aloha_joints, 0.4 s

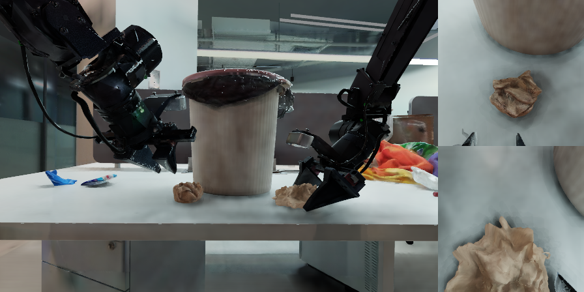R joints 2 124 83 -45 -46 -88, 396 -162 11, -3 71 -71, 100 4 0, 87. L joints -37 94 44 8 -12 -11, 358 89 69, 70 -26 -67, -33 -94 3, 29. Camera -47 -18 112, 100 3 -1, 3 -100 2
[-0.649, 1.634, 0.775, 0.138, -0.216, -0.194, 0.33, 0.035, 2.160, 1.442, -0.789, -0.797, -1.542, 0.99]

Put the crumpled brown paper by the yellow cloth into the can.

[-0.682, 1.652, 0.782, 0.159, -0.267, -0.199, 0.34, 0.040, 2.174, 1.440, -0.774, -0.780, -1.541, 1.00]
